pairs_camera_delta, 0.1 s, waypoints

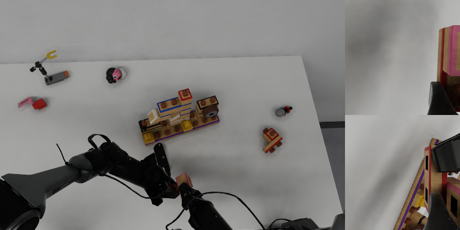R 37 198 724, -43 -42 80, -51 -62 -60, 34. L 0 200 762, 71 47 53, 21 58 -79, 31. Camera 853, 1 -43 -90

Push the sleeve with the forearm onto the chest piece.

R: position x=+4 y=+1 z=-13 rotation rx=-0.2 ry=-0.3 rz=+0.3 grip=-1 | L: position x=+0 y=+1 z=+0 rotation rx=+0.3 ry=+0.2 rz=-0.5 grip=-11
